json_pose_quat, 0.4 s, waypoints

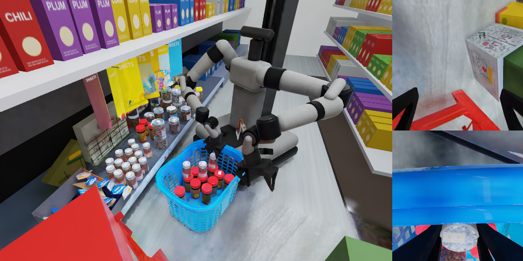R 270 82 65, -1 -1 -100, -36 93 -1, 34. L 341 422 210, -5 47 -88, -22 86 47, 89. Camera 781 687 761, -45 -69 -56, -84 55 0
{"right": {"position": [0.270, 0.082, 0.065], "rotation": [0.005, 0.181, -0.983, 0.006], "gripper": 0.034}, "left": {"position": [0.341, 0.422, 0.210], "rotation": [0.002, -0.114, 0.963, 0.244], "gripper": 0.089}}

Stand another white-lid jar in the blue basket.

{"right": {"position": [0.270, 0.084, 0.066], "rotation": [0.005, 0.179, -0.984, 0.005], "gripper": 0.053}, "left": {"position": [0.341, 0.422, 0.211], "rotation": [0.003, -0.115, 0.963, 0.245]}}
